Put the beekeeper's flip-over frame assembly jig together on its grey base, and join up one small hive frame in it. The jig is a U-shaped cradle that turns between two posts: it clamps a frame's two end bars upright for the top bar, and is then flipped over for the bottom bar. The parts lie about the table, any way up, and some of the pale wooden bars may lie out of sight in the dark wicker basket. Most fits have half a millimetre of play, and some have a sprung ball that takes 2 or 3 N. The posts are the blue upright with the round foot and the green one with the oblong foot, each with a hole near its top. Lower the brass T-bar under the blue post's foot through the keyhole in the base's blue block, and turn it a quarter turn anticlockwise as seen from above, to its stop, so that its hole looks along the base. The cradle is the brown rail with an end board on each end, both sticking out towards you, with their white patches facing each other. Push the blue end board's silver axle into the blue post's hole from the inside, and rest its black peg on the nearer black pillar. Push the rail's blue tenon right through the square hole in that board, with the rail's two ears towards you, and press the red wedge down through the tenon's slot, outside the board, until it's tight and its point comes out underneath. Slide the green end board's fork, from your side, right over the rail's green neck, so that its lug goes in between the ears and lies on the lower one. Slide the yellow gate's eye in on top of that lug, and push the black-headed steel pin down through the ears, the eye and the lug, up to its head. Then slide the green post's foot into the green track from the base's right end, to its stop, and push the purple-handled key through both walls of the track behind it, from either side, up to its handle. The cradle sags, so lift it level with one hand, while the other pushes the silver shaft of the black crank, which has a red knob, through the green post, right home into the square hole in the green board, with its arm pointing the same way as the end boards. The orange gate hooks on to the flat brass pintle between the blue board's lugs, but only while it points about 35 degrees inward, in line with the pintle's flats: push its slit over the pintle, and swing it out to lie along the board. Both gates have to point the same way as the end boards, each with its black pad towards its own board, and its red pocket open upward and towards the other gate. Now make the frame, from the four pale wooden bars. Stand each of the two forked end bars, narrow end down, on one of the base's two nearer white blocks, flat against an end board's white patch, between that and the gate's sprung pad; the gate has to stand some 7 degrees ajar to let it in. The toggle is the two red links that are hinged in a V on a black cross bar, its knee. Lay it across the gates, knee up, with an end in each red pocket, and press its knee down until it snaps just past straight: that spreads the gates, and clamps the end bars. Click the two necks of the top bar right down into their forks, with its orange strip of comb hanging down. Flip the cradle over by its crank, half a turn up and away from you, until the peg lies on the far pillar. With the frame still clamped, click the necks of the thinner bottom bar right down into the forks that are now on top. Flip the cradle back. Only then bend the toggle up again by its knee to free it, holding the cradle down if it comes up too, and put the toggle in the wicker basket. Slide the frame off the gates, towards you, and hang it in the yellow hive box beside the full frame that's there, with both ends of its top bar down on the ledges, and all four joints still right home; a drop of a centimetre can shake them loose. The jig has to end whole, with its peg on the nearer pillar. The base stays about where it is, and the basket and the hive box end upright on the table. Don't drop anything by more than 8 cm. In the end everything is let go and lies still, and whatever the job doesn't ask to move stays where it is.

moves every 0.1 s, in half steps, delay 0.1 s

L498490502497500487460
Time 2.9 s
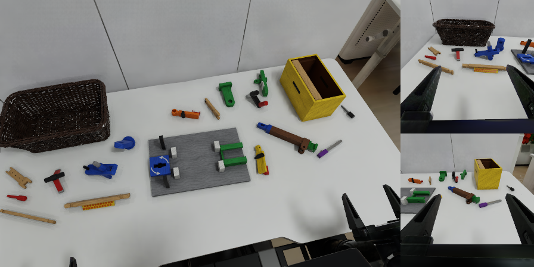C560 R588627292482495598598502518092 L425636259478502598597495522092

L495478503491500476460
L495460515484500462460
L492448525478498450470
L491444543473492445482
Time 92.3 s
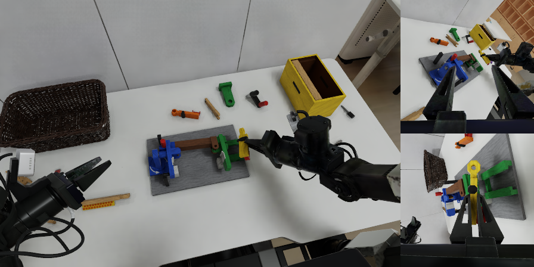C560 R528639329428547551548587488008 L453611303566518573565438456050

R396436506495496534492 L513500499476482487488
R390448505493492533492 L523494489471476483493
R386456506491492533492 L522492484470470479500
R383472503487490530492 L522492484470468477500
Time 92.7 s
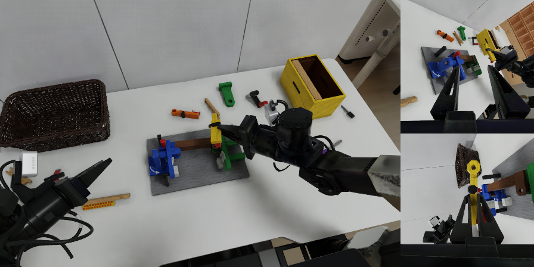C560 R509624330417527549523596485008 L454612303554526580563425482039

R379480500488490528492 L519494488471464475500
R380490496486490526492 L522498503475460474500
R381496490484488525492 L526498514481460473500
R395504485487488524492 L541506529485462474500
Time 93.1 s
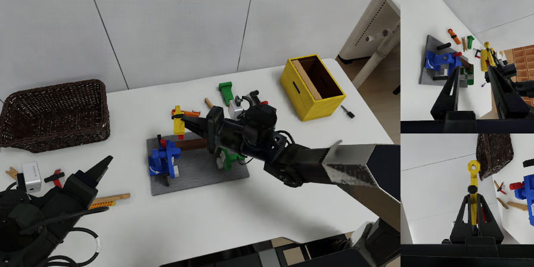C560 R487617330410512542502597477008 L455611303533534588547413516039

R406510481487488520492 L550514542489462475500
R424516481489490514492 L559516540495468476500
R436514482489492512492 L561514532498474479500
R463512490495496505492 L555510520502480482500
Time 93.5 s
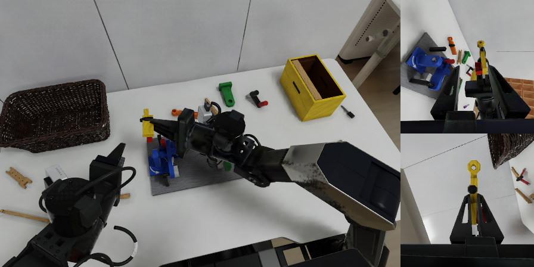C560 R471615327407501536489595469008 L462613310512535593522408532039

R483512494 L550508515505484487500
R496508501 L531504507503492495500
R498504500 L518502502
L506500499
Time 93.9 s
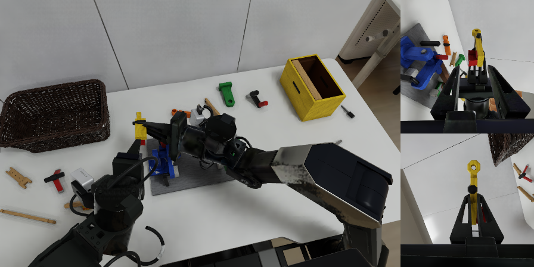C560 R468617326406501535489594468008 L468615312505532595512406532039

L504498499
L504500499
hold
hold
hold
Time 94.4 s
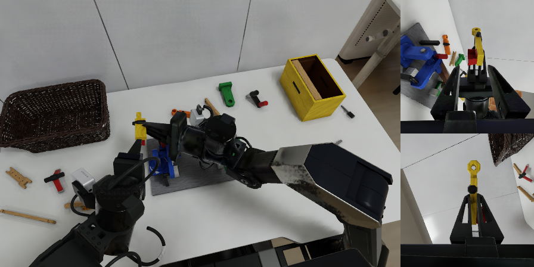C560 R468617326406501535489594468008 L469615312505532595512406531039

hold
L501502515500504498500
L500504527498506498500
L494508527
L495508523
L498506520
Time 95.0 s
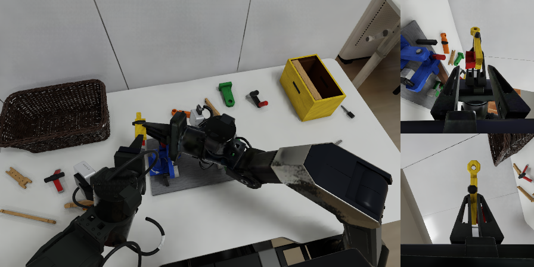C560 R468617326406501535489594468008 L469615316508532594511406531039

L498506518
L498508518
L499506514
L499506514
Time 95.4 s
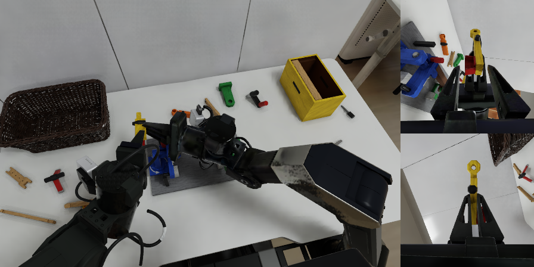C560 R468617326406501535489594468008 L469616319508532594511406531039

L499504514
L497504514
L496504507500500500474
L497502503500500500474
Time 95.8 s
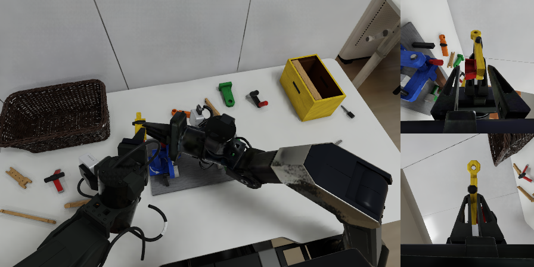C560 R468617326406501535489594468008 L470617320508532594511406531033

L498502502500500500486
L497502503500500500490
L497502503500500500490
L498502502500500500490
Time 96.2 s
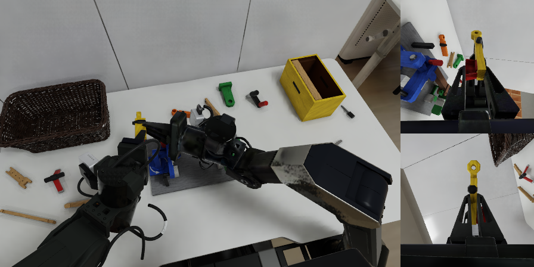C560 R468617326406500535488594468008 L470617321508532594511406531023

hold
hold
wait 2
R498500500498500500514
R498498500500500502512
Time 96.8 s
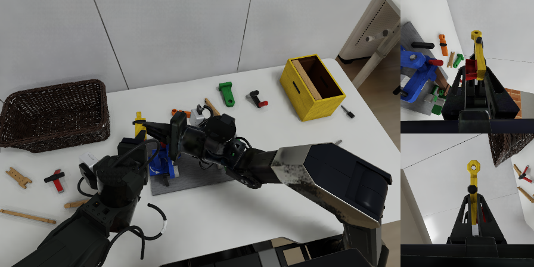C560 R468617327406500535488594468010 L470617321509532594511406531023

R500500498500500500507
hold
hold
hold
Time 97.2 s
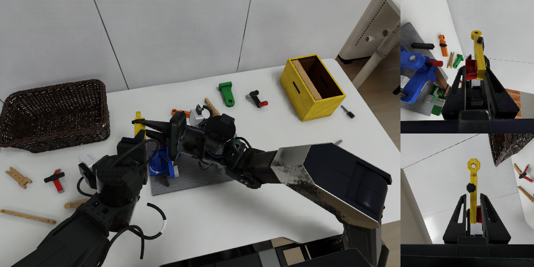C560 R468617326406500535488594468019 L469617321508532594511406531023

R517500496
R535500491
R564494489504502499500
R585488488509502498500
R604480519525504489531
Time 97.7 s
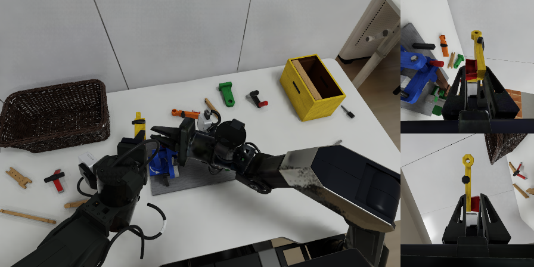C560 R475619323406502534491594469019 L469617321508533594511406532023

R613472545539506480531
R622470562544510477518 L518510500499504516490
R623470556546510477500 L537520498497508532490
R627474544546508477500 L561534495492512545490
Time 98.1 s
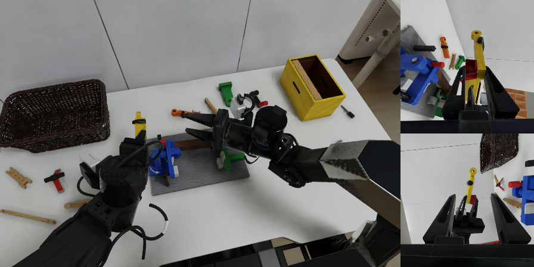C560 R495617330407507536506600496049 L471618321507533594518407531023

R632476535546508475500 L569540493492514554490
R632478523548508476500 L576542488493516558490
R632478513550506476500 L577544484493518558490
R629484500548506476500 L577548478495518558490
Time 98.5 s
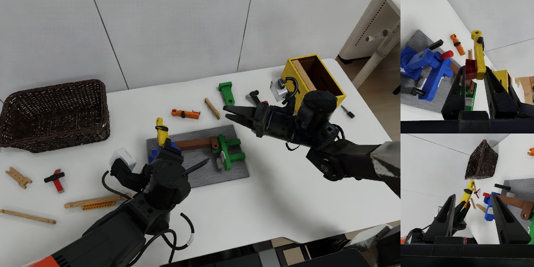C560 R518615335409512539525592530049 L482625319500538592555423532023

R626486493548508476500 L573550475497518559490
R610488483544506479500 L572558469497520559490
R597490478539506482500 L571560466499520559490
R577492478532506485500 L568564460501518560490
